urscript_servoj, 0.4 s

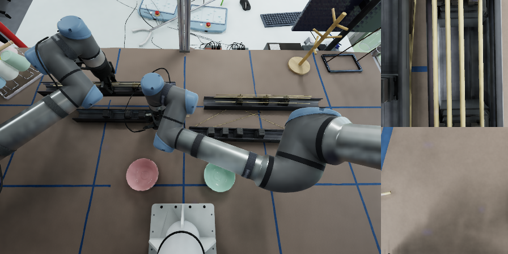R joints 29 -21 51 -80 109 233, 501 96 31, 0 0 -100, -26 97 0, 88. L joints -55 -126 -81 -94 -125 -135, 631 323 127, 0 1 -100, 100 0 0, 58. Camera 164 -16 808, 37 -2 -93, -1 -100 2
servoj([0.5089, -0.3673, 0.8960, -1.3948, 1.9082, 4.0702]) # right
rq_move(0) # right
servoj([-0.9634, -2.2025, -1.4172, -1.6411, -2.1898, -2.3633]) # left
rq_move(86) # left

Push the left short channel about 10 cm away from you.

servoj([0.5143, -0.3741, 0.9435, -1.4372, 1.9110, 3.9694]) # right
rq_move(1) # right
rq_move(203) # left
